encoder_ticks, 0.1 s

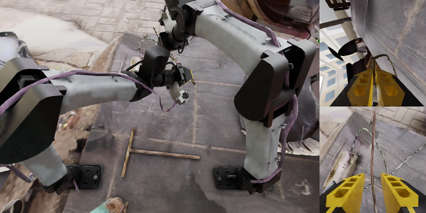R joints 28 132 123 -49 -3 6, 505 -35 132, 44 29 -85, 41 -91 -9, 33. L joints -43 117 72 21 25 114, 358 -124 123, 31 -87 -39, 9 43 -90, 5. Camera 54 -10 548, 39 1 -92, 1 -100 0
2363,3554,3451,1490,2018,2114,33,1555,3385,2863,2282,2330,3346,5

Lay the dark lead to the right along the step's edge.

2364,3581,3469,1508,2022,2117,32,1555,3385,2863,2282,2330,3346,0
